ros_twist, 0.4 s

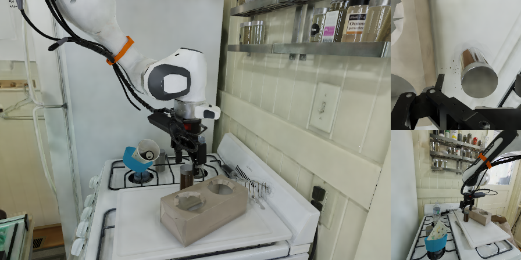R 543 55 156, 0 0 -100, -17 99 0, 86. Camera 253 -545 510, 44 84 -32, 89 -45 5

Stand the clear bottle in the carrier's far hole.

twist: {linear: {x: 0.000, y: 0.000, z: 0.005}, angular: {x: 0.00, y: 0.00, z: 0.00}}
gripper: {position: 0.086}
